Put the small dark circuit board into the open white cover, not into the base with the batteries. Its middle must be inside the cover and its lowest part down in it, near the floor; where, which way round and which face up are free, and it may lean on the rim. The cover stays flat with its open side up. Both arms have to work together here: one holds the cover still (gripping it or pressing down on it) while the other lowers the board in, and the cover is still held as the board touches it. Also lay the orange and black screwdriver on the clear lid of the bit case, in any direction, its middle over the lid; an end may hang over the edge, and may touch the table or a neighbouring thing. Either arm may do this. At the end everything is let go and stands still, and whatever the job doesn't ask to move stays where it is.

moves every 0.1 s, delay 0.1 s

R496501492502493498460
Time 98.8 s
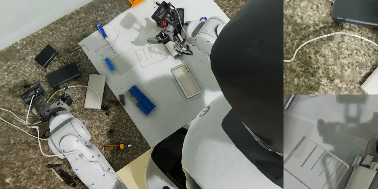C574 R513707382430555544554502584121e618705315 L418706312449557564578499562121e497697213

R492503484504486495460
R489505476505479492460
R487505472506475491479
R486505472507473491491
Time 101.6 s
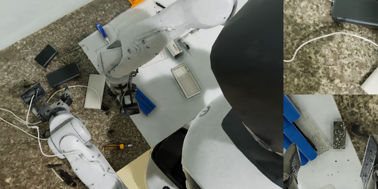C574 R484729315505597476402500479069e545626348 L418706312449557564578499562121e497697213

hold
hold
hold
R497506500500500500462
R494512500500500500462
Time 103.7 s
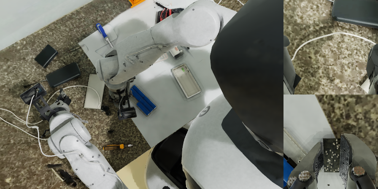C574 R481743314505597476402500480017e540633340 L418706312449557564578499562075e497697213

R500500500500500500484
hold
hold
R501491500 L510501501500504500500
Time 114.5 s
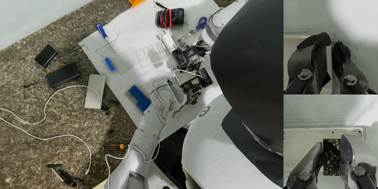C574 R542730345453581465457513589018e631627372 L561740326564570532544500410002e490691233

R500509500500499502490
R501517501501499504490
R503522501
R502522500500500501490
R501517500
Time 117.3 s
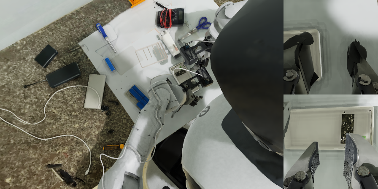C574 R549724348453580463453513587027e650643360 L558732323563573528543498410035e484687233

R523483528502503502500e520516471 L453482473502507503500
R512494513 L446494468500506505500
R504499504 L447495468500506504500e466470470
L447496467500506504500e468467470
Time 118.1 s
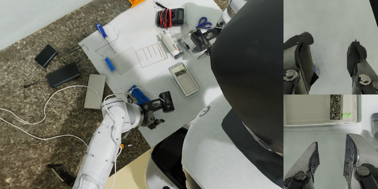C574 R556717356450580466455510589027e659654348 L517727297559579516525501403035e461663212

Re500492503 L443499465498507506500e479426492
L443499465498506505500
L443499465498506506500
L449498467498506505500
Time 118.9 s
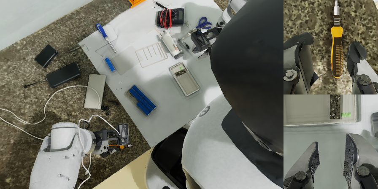C574 R556717356450580466455510589027e659653348 L477728271550586505509500400035e453629203

Re500494502 L496498499
Re500495502 L503498502
L503498502
L503498502
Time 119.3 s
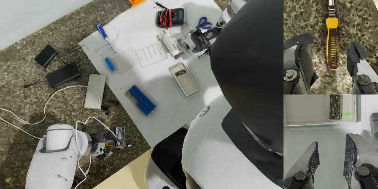C574 R556717356450580466455510589027e659652349 L475728270550587504509500400035e453627203

L503498502
L502498501
L502499501
hold
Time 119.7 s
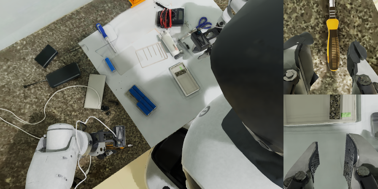C574 R556717356450580466455510589027e659652349 L475727270550586504508500400035e453627204

hold
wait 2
L500507499500500500507
L499514498500500500507
L498525497500500501505
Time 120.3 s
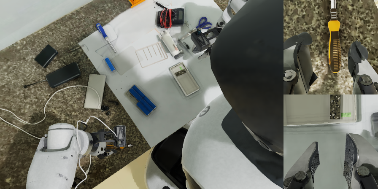C574 R556717356450579466455510589027e659652349 L476729271550586504508501400039e452627205

L498532496e498504520
L499528495e498500522
L496520495
L497512498
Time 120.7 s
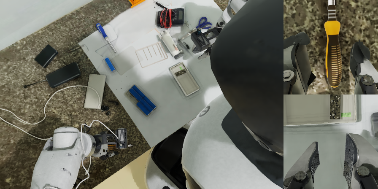C574 R556717356450580466455510589027e659652349 L476739270550587505508501400041e452629210

L499510498
L499506498e500498508
L499503498e500496507
L498500498
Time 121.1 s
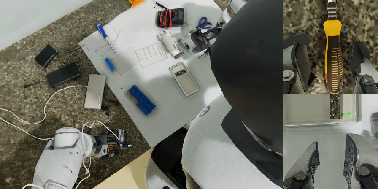C574 R556717356450580466455510589027e659651349 L476742270550587505508501400041e452629213

hold
hold
hold
hold
L499500500499500500460
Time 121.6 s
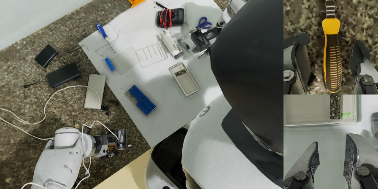C574 R556717356450580466455510589027e659651349 L475742270550587504508501400041e452629213

L499500500499500500460
L499500500500500500472
L500500500500500500480
L500500500500500500480
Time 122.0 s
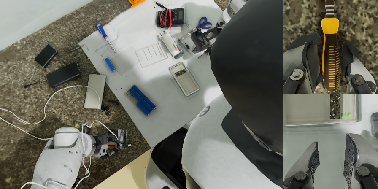C574 R556717356450580466455510589027e659651349 L475742270550587504508500400020e452628213

L500500500500500500480
L500491500
L500482500
L503469510500497499490
L507460518501494499490e502475497
L513470538502492500490e502480516
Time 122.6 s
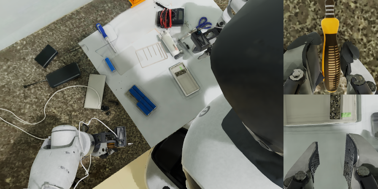C574 R556717356450580466455510589027e659651349 L476733272551586505512499401020e452625213

L517486550501492500490
L521496556501492499490
L520500557501491499490
L521501557501491498490
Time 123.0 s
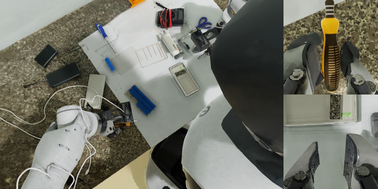C574 R556717356450580466455510589027e659651349 L483727292550585514525500403020e453621223

L521501558501491498490e509505544
L520502558501491499490e512506544
L519502557501491500490
L521502557501490499490
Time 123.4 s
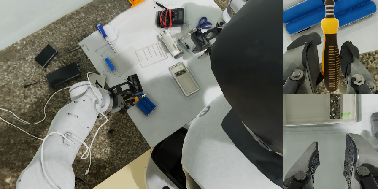C574 R556717356450580466455510589027e659651349 L492727316550584522539501408020e457624240

L521501557501490499490
L521502557501491499490
L521501558501491498490
L522501558501490498490
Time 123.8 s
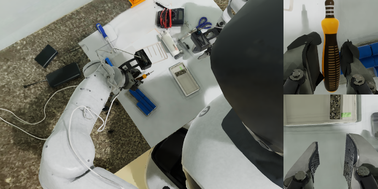C574 R556717356450580466455510589027e659651349 L500727339548583529552500415020e464629255

L521502559501490499490e528527531
L520502554501491499490e530528528
L521500550501491497490
L515500537501493498490
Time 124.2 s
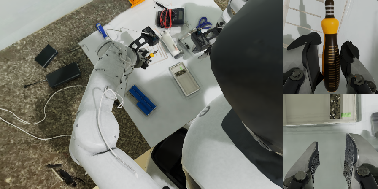C574 R556717356450580466455510589027e659651349 L508728361544582537563500423020e476638268

L510501526501495499490
L503502512
L502501504
hold
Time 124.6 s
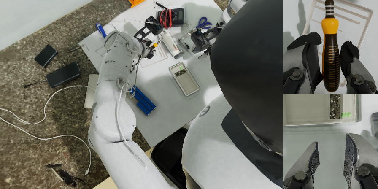C574 R556717356450580466455510589027e659651349 L511728370543581540568501426020e484643274

hold
L502500499
hold
hold
hold
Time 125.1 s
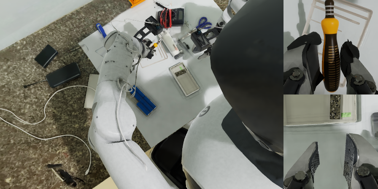C574 R556717356450580466455510589027e659651349 L511728370543581540568500426020e484643274

hold
L500507500
L500513500
L501522499
L500527499
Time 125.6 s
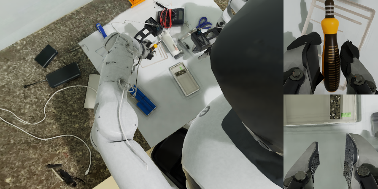C574 R556717356450580466455510589027e659651349 L511731371543581540568500427020e485645274

L500523499
L500516499
L500510500
L500508500
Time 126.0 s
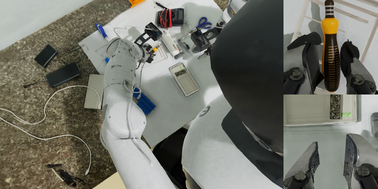C574 R556717356450580466455510589027e659651349 L511739370543581540568500427020e490651275

L500505500
L499502499
L499502498
L499502499
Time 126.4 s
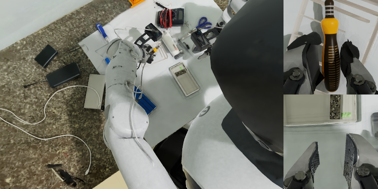C574 R556717356450580466455510589027e659651349 L512740371544580540568500427020e492652275

L499502499
L499502499
L500502498
L500502498
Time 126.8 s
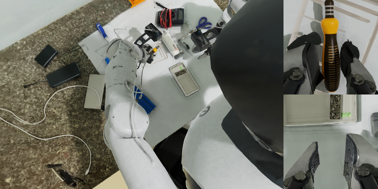C574 R556717356450580466455510589027e659651349 L512740371544580540568500427020e492652275

L500502499
L500502499
L500502499
L500502499
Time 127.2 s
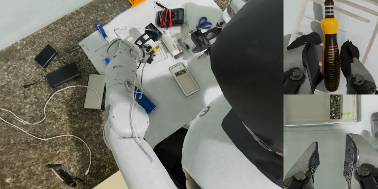C574 R556717356450580466455510589027e659651349 L512740371543580540568500427020e492652275

L500502499
L500502498499500500517
L500502498499500500517
L500501499500500500514
L500497502
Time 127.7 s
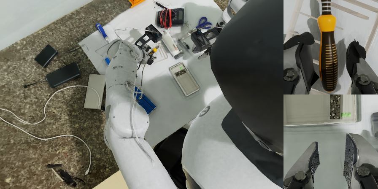C574 R556717356450580466455510589027e659651349 L512741370543581539568500426034e492653275

L500497502
L500498502
L500498501
L500492501
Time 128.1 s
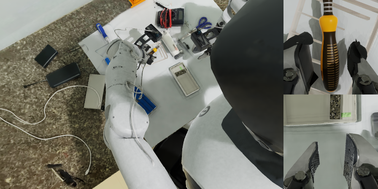C574 R556717356450580466455510589027e659651349 L511741370543581540568500426035e491652275

L500486501
L498474499
L497466497
L493461495
